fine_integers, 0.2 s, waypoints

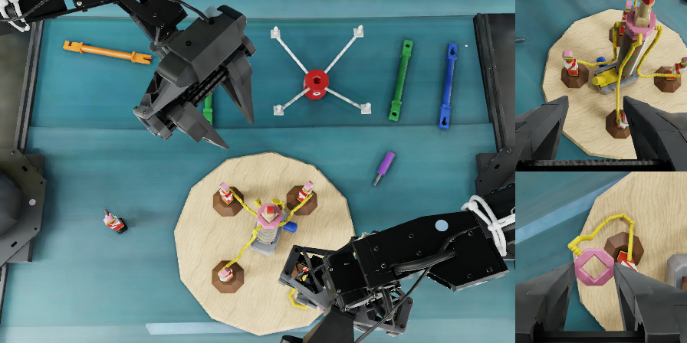R -158 -88 145, -16 6 -99, 43 90 -2, 29. L 46 35 257, -51 -54 -67, -74 67 2, 41. Camera -160 12 775, 28 -1 -96, 0 -100 1
-15845,-8807,14490,-6533,-28997,-310,2929,4594,3496,25702,9626,-21344,3983,4150

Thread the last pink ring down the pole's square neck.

-17312,-6073,17305,-5209,-29154,-401,1936,5481,3747,24628,10840,-20205,4364,4227
